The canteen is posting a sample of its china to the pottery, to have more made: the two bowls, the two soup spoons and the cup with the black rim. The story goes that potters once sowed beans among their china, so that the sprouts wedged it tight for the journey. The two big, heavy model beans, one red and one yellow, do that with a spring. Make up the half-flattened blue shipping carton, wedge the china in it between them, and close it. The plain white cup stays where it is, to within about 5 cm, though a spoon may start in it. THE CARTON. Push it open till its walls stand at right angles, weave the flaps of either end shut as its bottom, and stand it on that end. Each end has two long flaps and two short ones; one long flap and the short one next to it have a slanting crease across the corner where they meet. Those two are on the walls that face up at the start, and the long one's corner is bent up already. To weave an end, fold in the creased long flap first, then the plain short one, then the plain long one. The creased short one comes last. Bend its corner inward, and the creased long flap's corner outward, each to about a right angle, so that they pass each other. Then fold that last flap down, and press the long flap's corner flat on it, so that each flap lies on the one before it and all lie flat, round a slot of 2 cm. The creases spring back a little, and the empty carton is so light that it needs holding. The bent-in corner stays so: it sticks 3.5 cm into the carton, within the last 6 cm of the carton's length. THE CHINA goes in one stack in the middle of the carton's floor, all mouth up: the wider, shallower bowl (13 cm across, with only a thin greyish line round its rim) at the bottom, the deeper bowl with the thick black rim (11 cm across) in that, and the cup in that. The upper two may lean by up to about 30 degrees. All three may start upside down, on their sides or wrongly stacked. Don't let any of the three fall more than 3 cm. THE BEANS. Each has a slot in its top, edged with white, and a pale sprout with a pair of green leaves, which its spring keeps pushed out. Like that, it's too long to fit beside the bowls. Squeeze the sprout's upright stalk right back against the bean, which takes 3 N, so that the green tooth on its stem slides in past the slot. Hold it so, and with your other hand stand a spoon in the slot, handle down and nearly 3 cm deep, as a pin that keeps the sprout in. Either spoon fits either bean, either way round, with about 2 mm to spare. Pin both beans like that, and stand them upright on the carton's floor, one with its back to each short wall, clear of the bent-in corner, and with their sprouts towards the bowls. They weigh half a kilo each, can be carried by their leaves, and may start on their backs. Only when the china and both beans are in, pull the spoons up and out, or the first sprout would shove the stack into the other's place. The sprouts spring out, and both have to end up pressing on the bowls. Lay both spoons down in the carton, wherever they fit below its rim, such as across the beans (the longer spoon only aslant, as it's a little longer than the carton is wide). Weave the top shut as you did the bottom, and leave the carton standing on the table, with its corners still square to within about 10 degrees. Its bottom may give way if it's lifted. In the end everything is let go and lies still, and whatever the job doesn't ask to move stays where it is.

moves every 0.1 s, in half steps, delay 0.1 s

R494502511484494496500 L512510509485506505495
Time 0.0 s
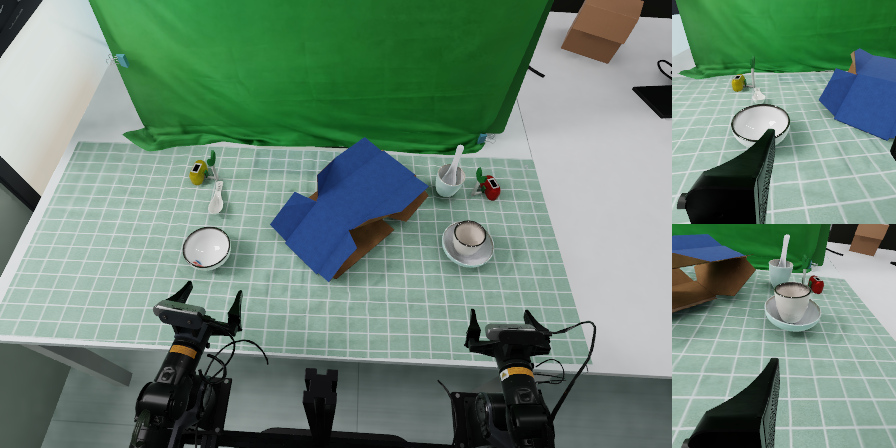C559 R590705319512537592599487492100 L444701332519524595598500480100

R490502522469490491500 L523518517471514510495
R481496540464480482490 L537520527467520515490
R475490555468474477490 L544514536470524519492
R466488575475460465486 L552518543477528521487
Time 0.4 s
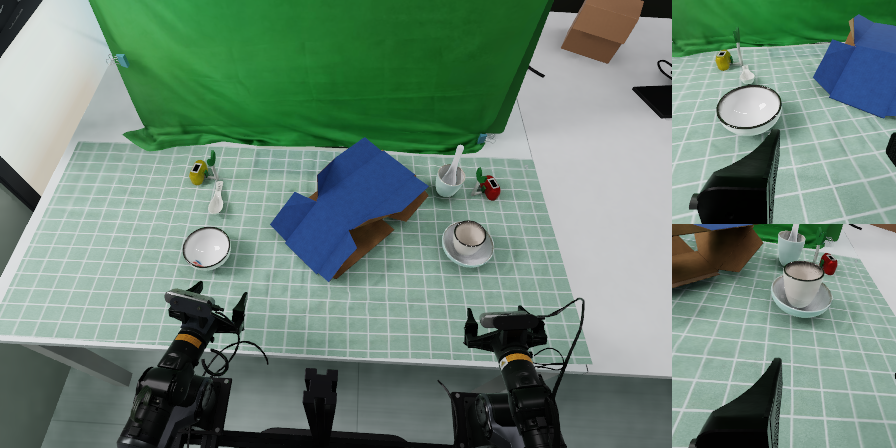C559 R587707323508555583598481503091 L448707334525545586596502471089

R458488589482450457490 L559520547483530523490
R451486603493440449485 L566524552490532522485
R446486610504434444489 L571526556495534519489
R446484612513430443485 L576530560499534515484
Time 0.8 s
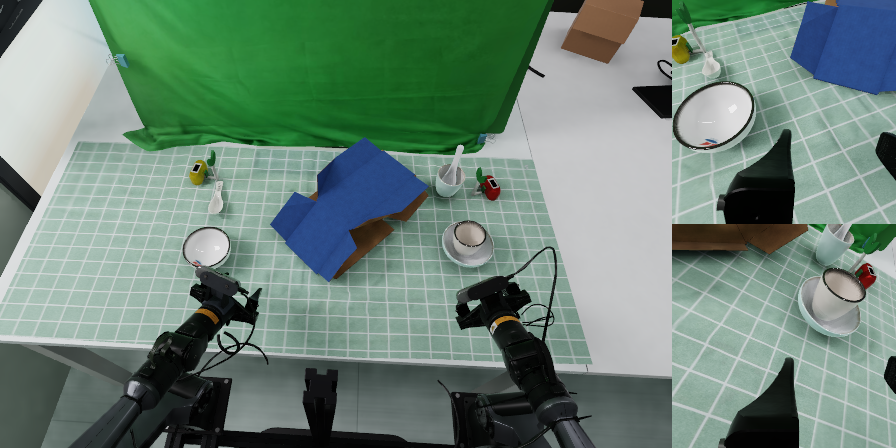C559 R580707337500563578584458534072 L458714341531559574588511454069

R445484610519430443489 L581532564500536506488
R443484609525430443485 L589536565498538495487
R443486607529430445490 L596540563495538485492
R448486607535432445485 L597544566491534478500
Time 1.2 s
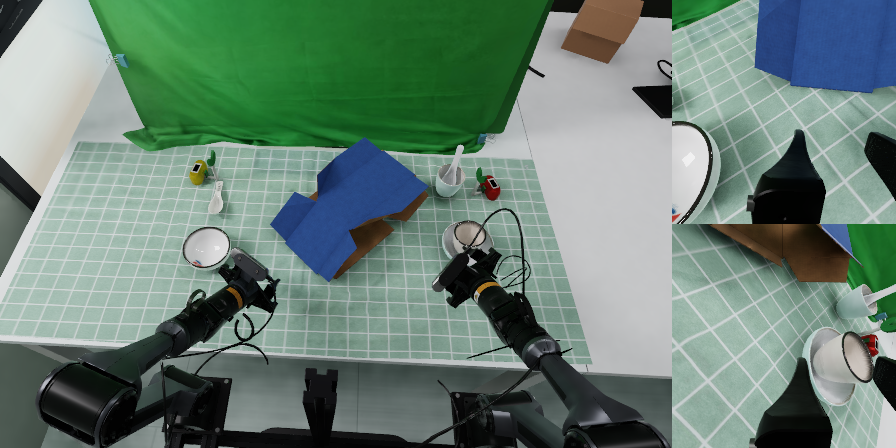C559 R571707354487558580546432557053 L470723350543564564576512437051

R450484607540436449489 L596546570490532475500
R447486608546436451492 L565528550494522481500
R445488608548438452500 L535510526499512487500
R443492613553438456500 L514498509500504494500
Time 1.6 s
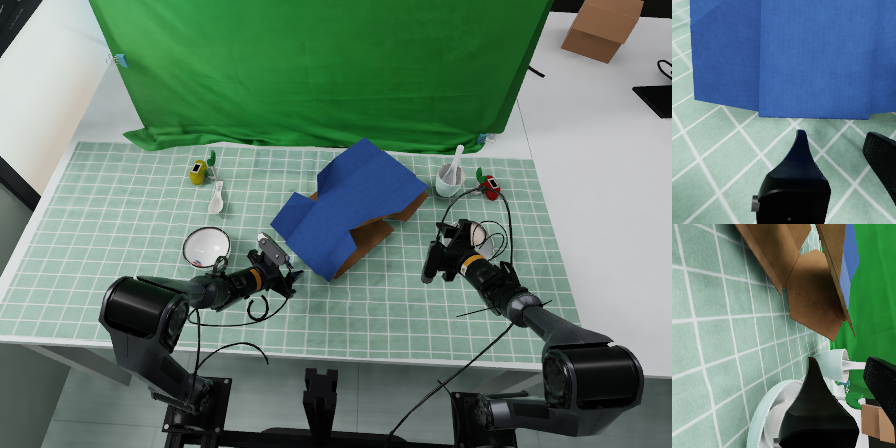C559 R562707372471547583504413550040 L482729358557562553567502426051

R440496616556440457500 L508496507
R458494578540460472500 L505496508
R480494537525480486500 L505496508
R495492513510494497500 L504496506
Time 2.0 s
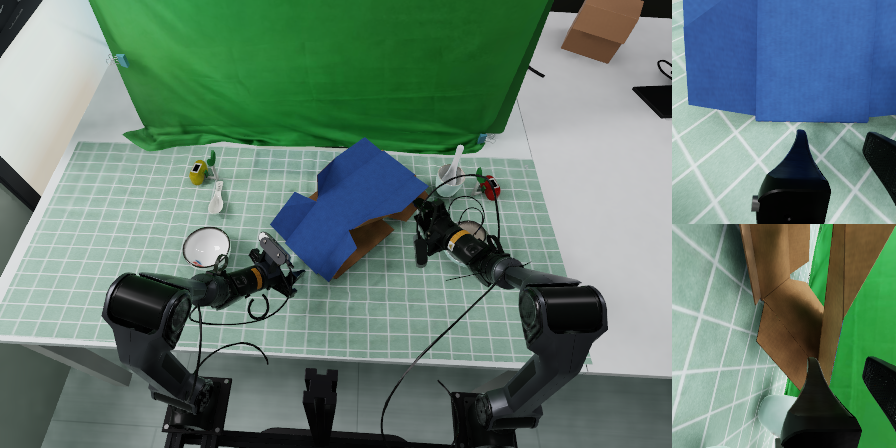C559 R555707385456535583477406527040 L482729358557562553567501426051

R500494506 L504496506
R502496507 L504496506
R502496507 L504496506
R502496507 L504496506
R502494507 L504496506
R502494505 L504498506
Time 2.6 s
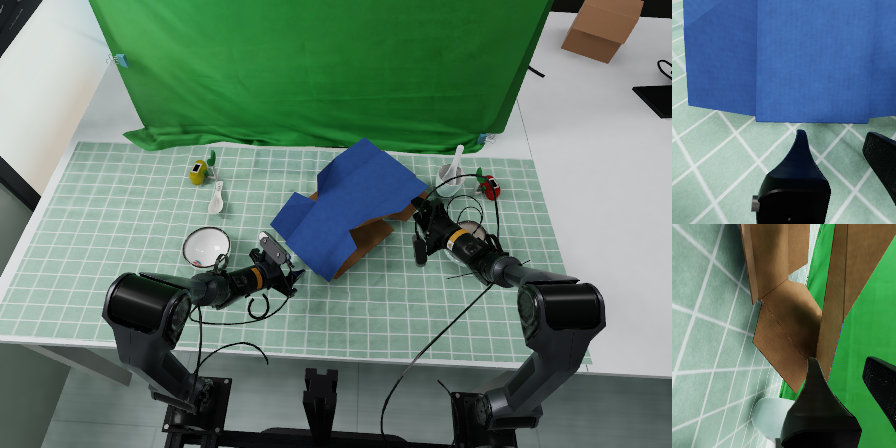C559 R554707385456534583477406526040 L482729359558562553567501426051

R502494505 L503498503
R502496505
R502494505
R502494507
R495500519 L508502507
R488504532 L513508511
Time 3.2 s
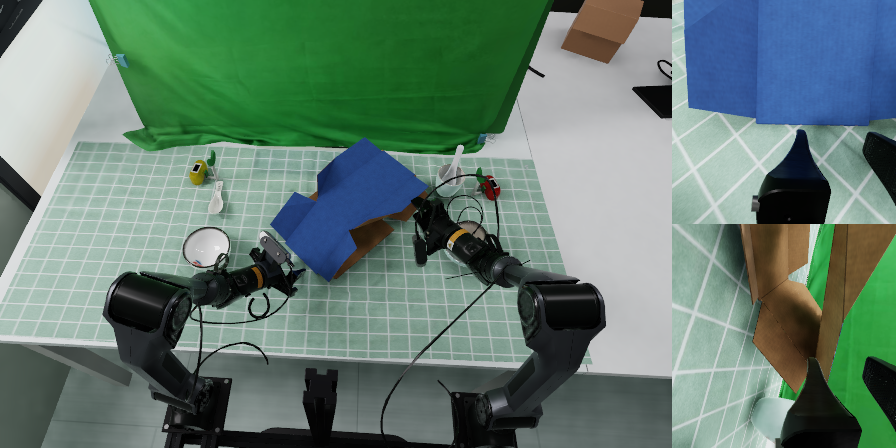C559 R554707386456534583477406526040 L482729359558562553567501426051

R484508539 L518512515
R482510542 L519512518
R482512542 L519512518
R484512543 L519512518
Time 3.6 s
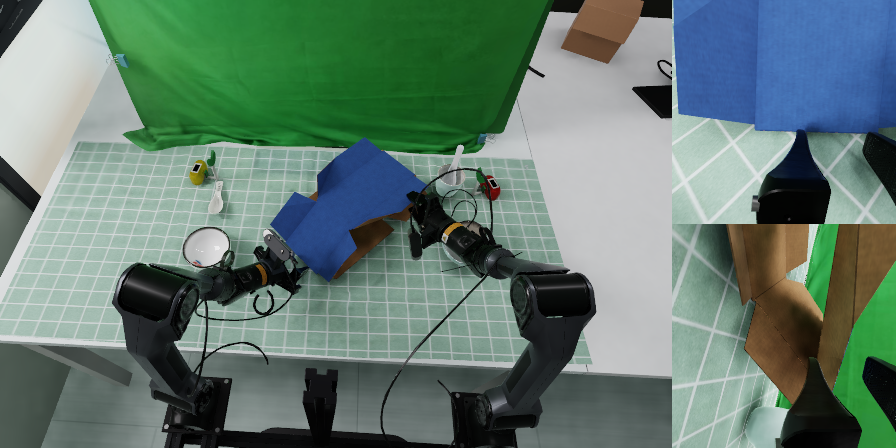C559 R552709392455533583477406525040 L485732362558562553568500427051

R490510528500502500460 L515506512
R496506516500502500460 L509502505
R502504507498502499476 L504500501
R502502507498502499495
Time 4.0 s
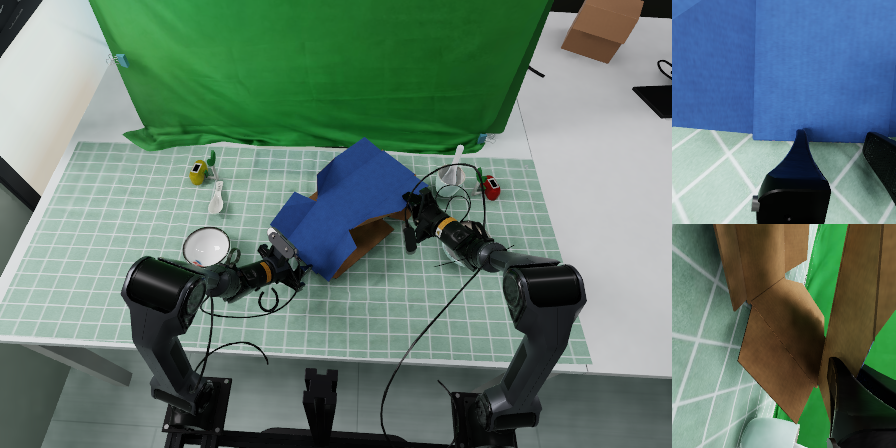C559 R550710395455533583477406525003 L486733363558562553568500427051

R502502507
R502502505
R502502505
R502502505
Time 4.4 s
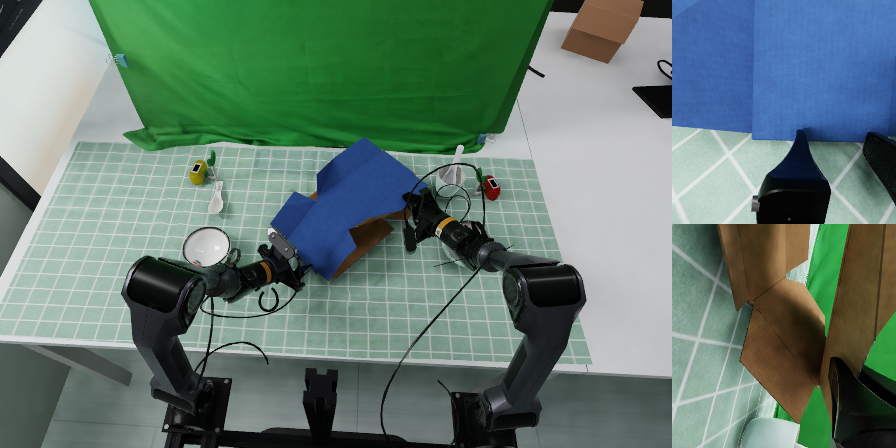C559 R550710395455533583477406525003 L486733363558562554568500427051

R502502505
R502502505
R502502505
hold
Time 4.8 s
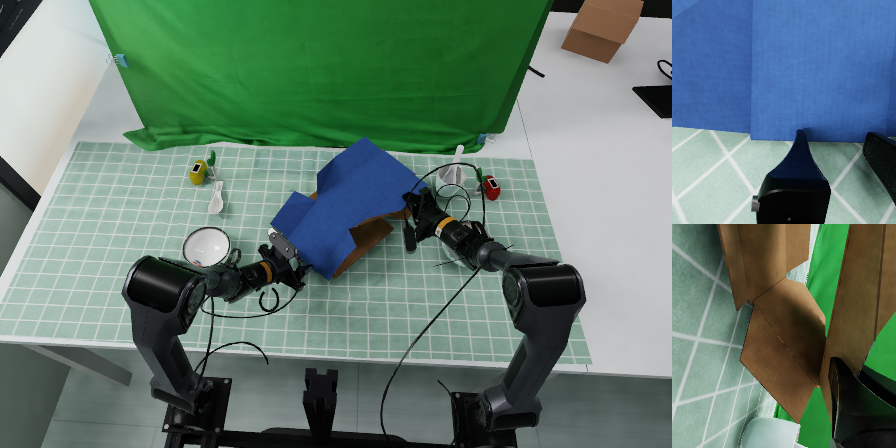C559 R550710395455533583477406525003 L486732363558561554568500426051

hold
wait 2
R492486493
R484474486
R475464476
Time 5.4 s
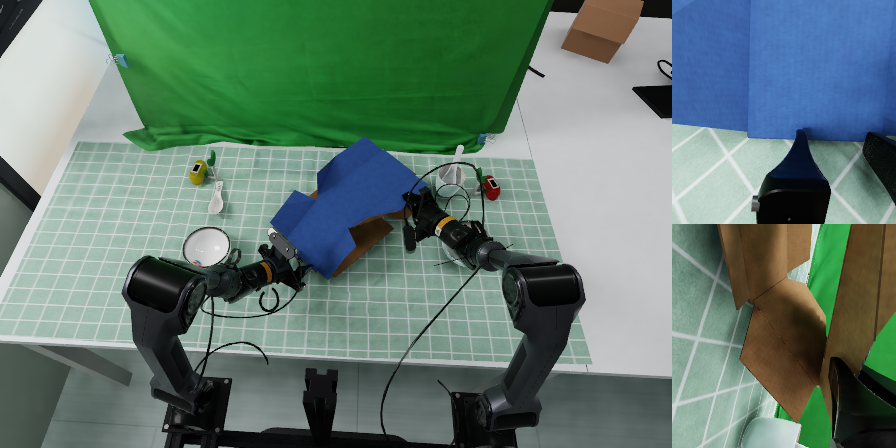C559 R550710395456535583476407526003 L486732363558562554568500426051

R471456470
R467456469
R464456465502498505498
R460460464502498507498
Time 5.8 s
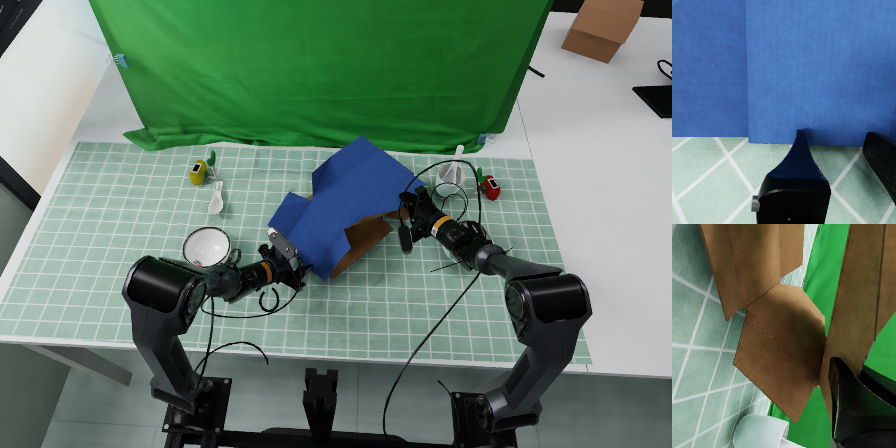C559 R546704392457535583475407526003 L486732363558561554568500426051

R459464461502498507498
R457468461500498504498
R455472460
R454476457
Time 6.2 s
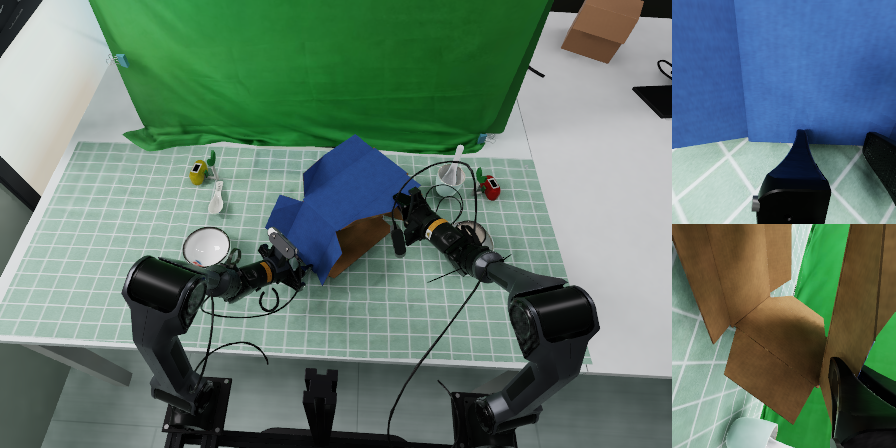C559 R541699387457534584475407525003 L486732364558561554568500427051

R454480457500498506498
R455486455
R455488455
R457490456
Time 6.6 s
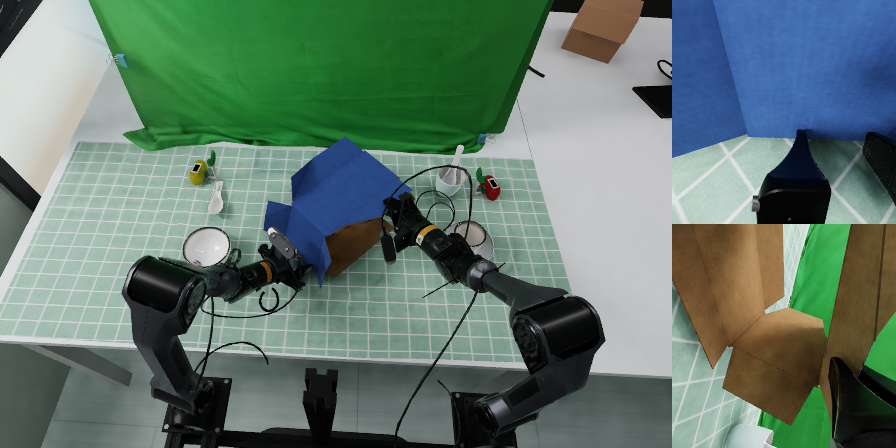C559 R534697381456533584477406525003 L486732364558561554568500427051

R457492456
R469494467
R482496479
R492496486 L486458486512496502506
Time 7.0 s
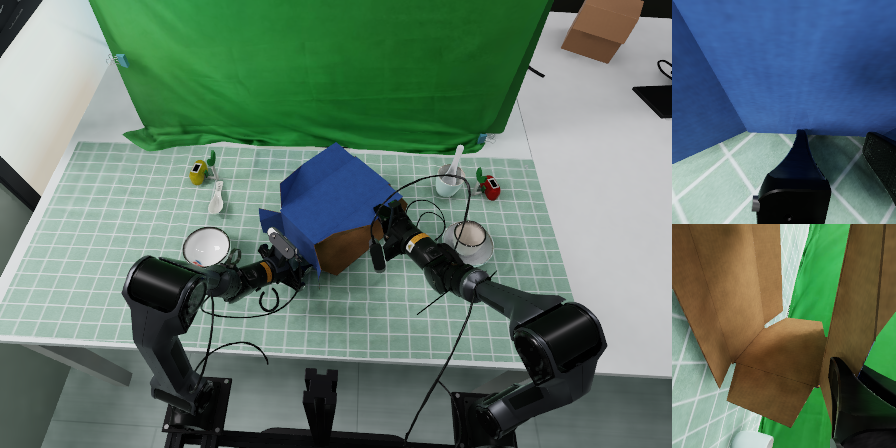C559 R530697377457534584477406526003 L486733363558562554568500427051

R493496489 L470416472522490504506
R495496490 L460382470530484507511
R498496493 L453372476531480509509
R498494493 L455370494521476508514
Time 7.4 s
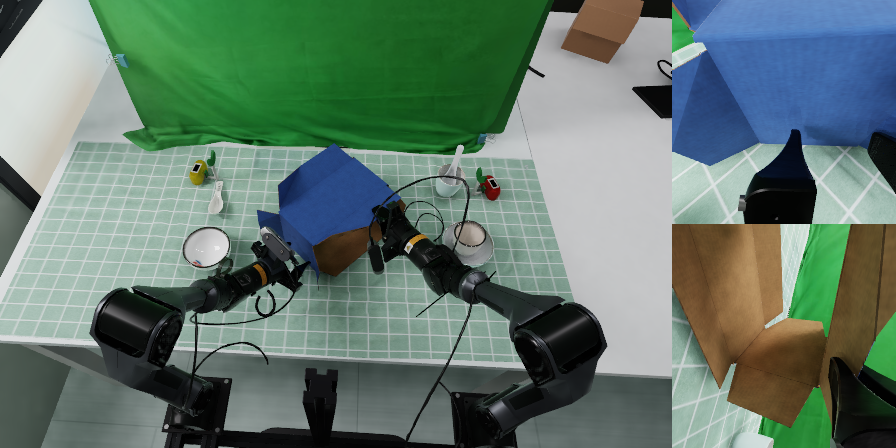C559 R529697376456534583477406526003 L483714360554552566572513431064

R498496493 L459370508513472505510
R498496493 L469372531498470499514
R498494493 L483374547487472495510
R498494493 L492394557472478490512
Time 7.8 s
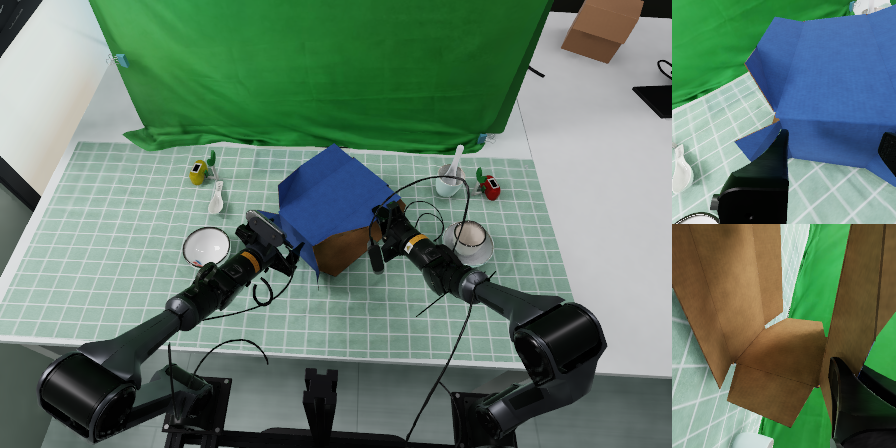C559 R529697376456534583477406526003 L479692365542549576581517444082

R498496493 L499414559464486489508
R498496493 L513438562459498485511
R498494493 L523454566454504481508
R498494493 L529474571456514480506
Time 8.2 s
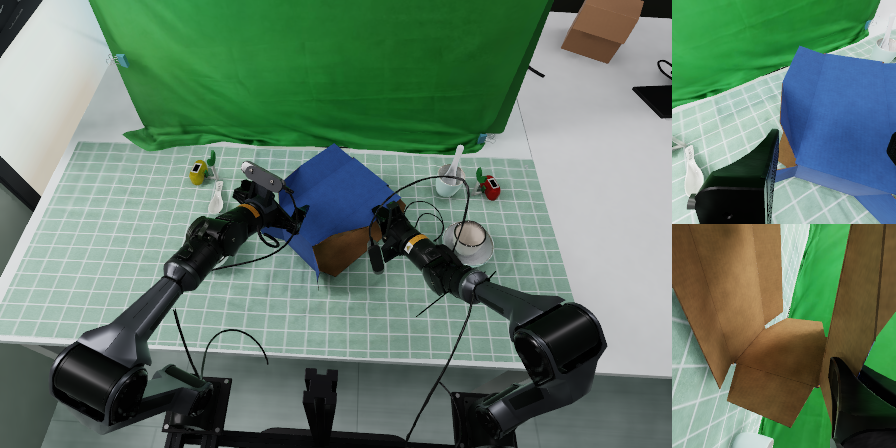C559 R529697376456534583477406526003 L481678377543559568585500447097

R498496493 L534484575457520478500
R498494493 L542502577462528475500
R498494493 L550514578463534473500
R498494493 L558538579467538473500
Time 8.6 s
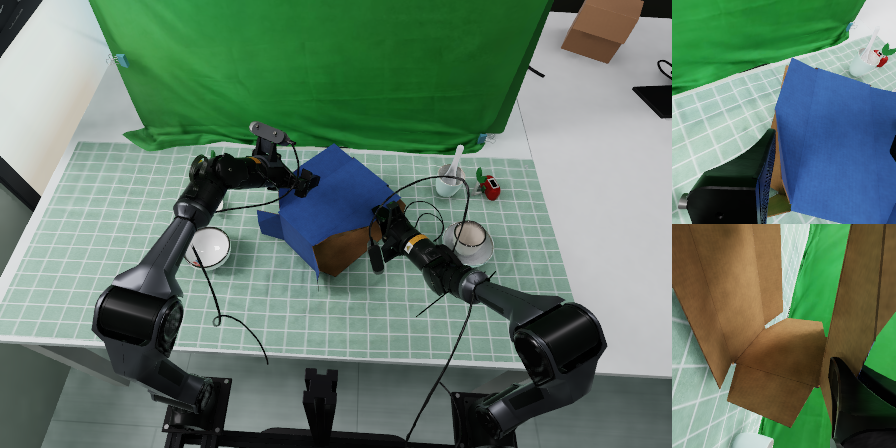C559 R529697376456534583477406526003 L488678392558565548577476440099

R498496493 L561556578471540474500
R498496493 L541542545483528483500
R500496496 L518520515491516490500
R500496496 L503496497498508495500
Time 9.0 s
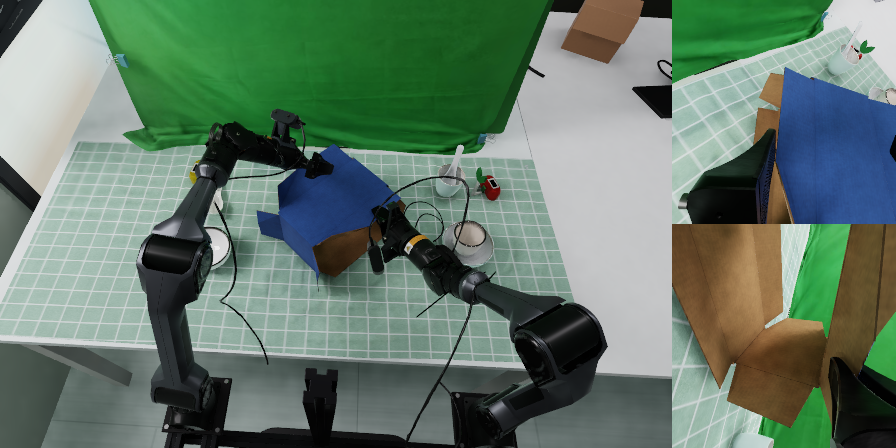C559 R529697376456534583476406526003 L496688403571564530564461434099

R500494496 L498484495501504496500
R500496496 L496488494
R500496496 L495490496
R500496496 L493490495
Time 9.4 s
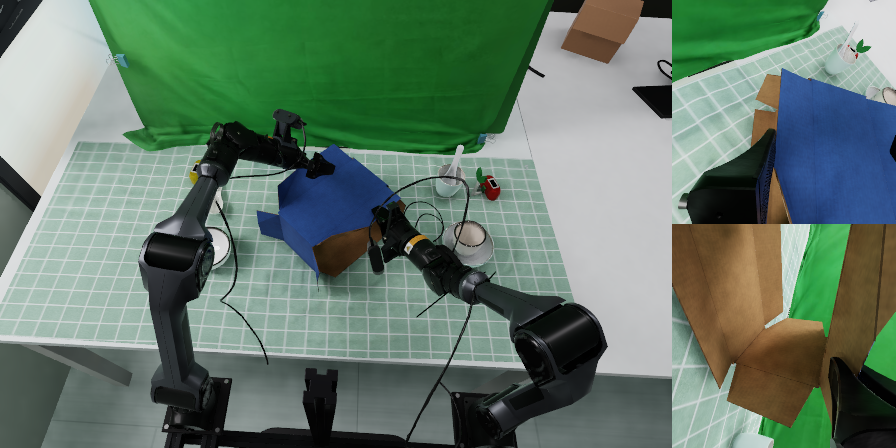C559 R529697376456534583476406526003 L496687403572563530563461433099

R500496496 L493490495
R500496496 L493490495
R500494496 L496490494
R499494497 L496490494
R500494500 L496492494
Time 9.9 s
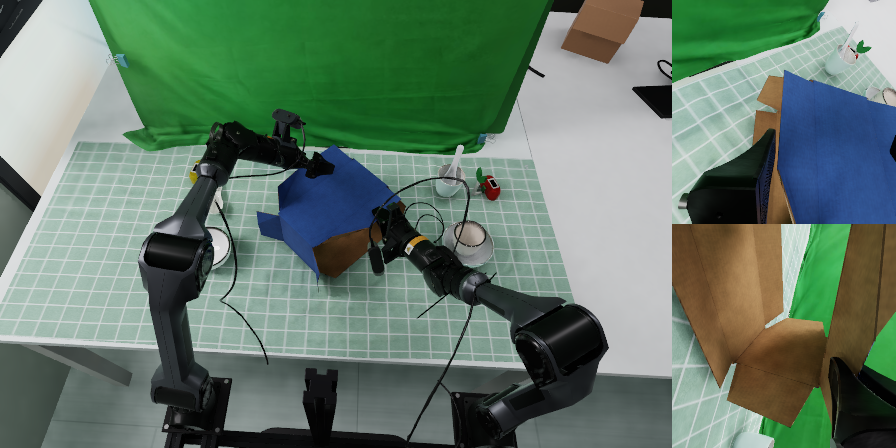C559 R529697375456534583476406526003 L496687403572563530563460433099

R500496500 L498492495
R500496500 L498492495
R499496502 L498492495
R499494502 L509506503
R499494502 L521520512
R499494502 L534530519
R499496502 L540538523
R499496502 L530522516501502498489
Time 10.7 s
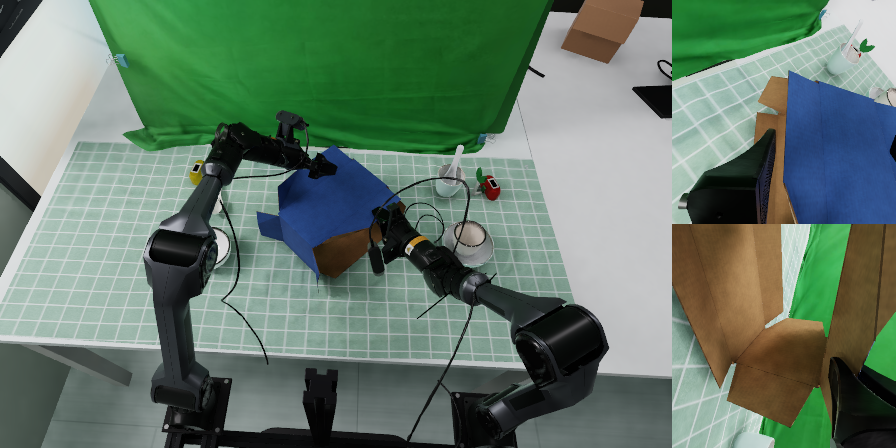C559 R529697375456534583477406526003 L499692405572563529562460433099

R500496500 L516506508501502498489
R499496502 L508494503501500498482
R499496502 L506490500503500499486
R500496500 L505492498501500498460
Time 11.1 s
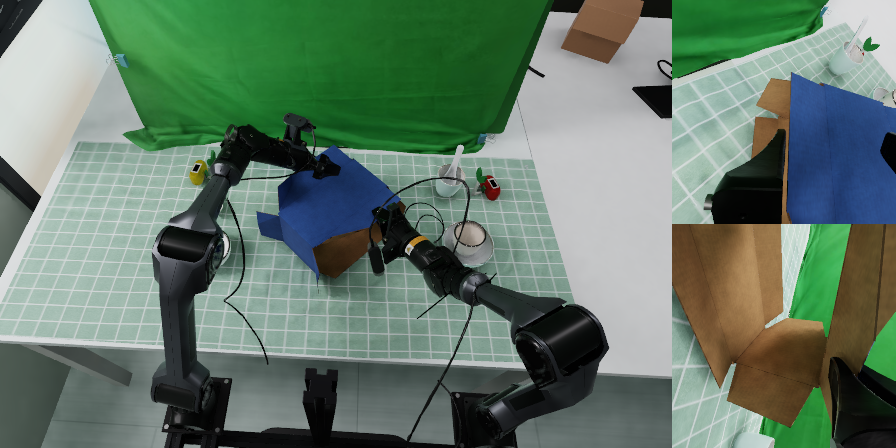C559 R529697375456534583477406526003 L501693407572563529562460433080

R499494502 L506492496501502498460
R499494502 L510494489498504499460
R499496502 L515496482498506499460
R499496502 L519498477496508499470
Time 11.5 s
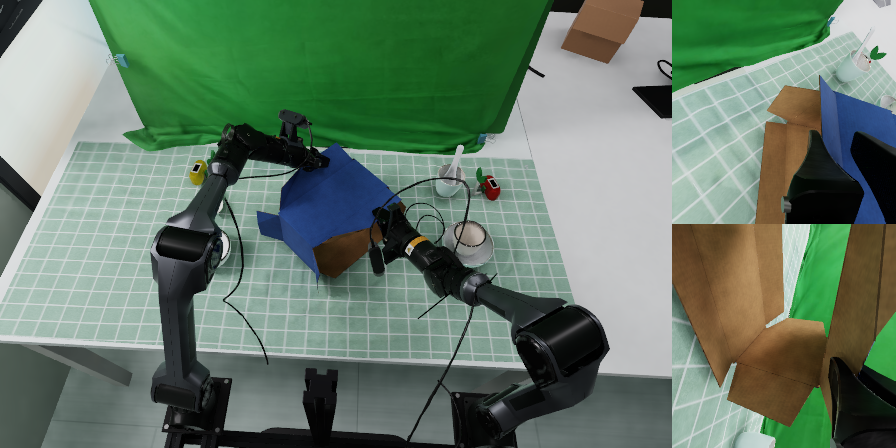C559 R529697375456534583477406526003 L499692410571562534565462434012

R499494504 L519500477496508499489
R499496504 L508514490497506503500
R497496503 L502518494
R497494503 L502518494
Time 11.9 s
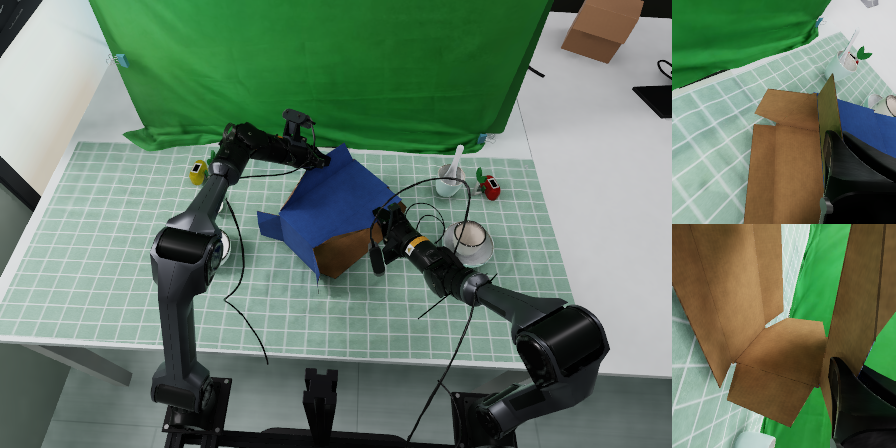C559 R529697375456534583477406526003 L502690407573561531562460432003

R497494503 L501518496
R497496503 L502518494
R497496503 L500518494
R497494503 L500518494
R497494503 L502518494
R497494503 L502518494
R497496503 L500518494
R497496503 L500518494
R497496501 L502518494
R497496503 L502518494
R497496503 L500518494
R497496501 L500518494
R497496501 L502518494
R497496503 L500518494
R497496503502500501514 L501510498
R497496503502500501509 L499500502
R497496503502498501515
R499496504503500499510 L499504497
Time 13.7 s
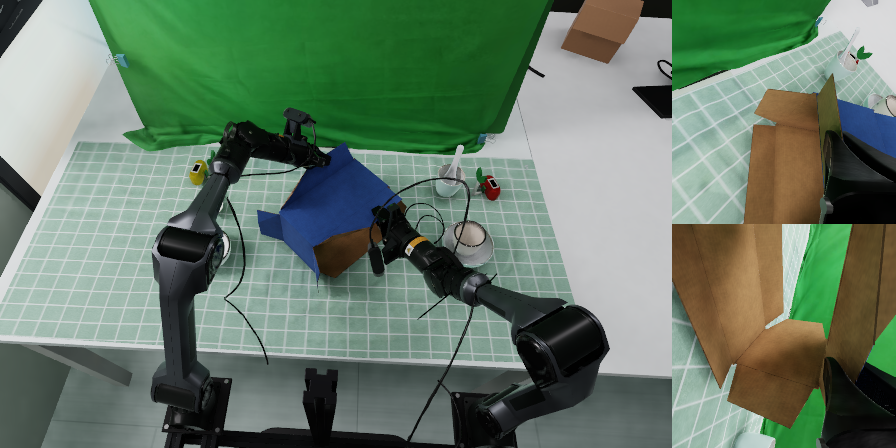C559 R529697375456534583477406526016 L502689408573561530561460432003

R500496504502500501505 L498504495
R500496504 L498504495
R500496504 L498504495
R499496504 L498504495
